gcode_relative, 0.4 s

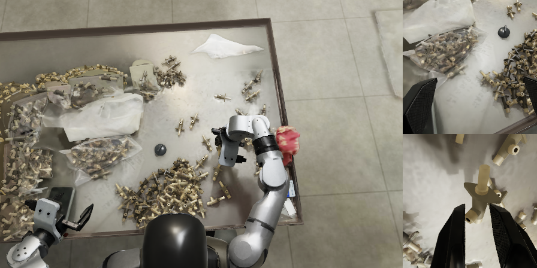R 328 -119 57, 3 26 -97, 18 95 26, 21. L 161 272 206, 73 -33 -60, -39 -92 3, 82. Camera 61 -49 985, 31 -1 -95, -7 -100 -1

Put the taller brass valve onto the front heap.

T1 G91 G1 X-8.1 Y6.3 Z1.6 A-0.1 B-0.4 C-1.7 S0.0
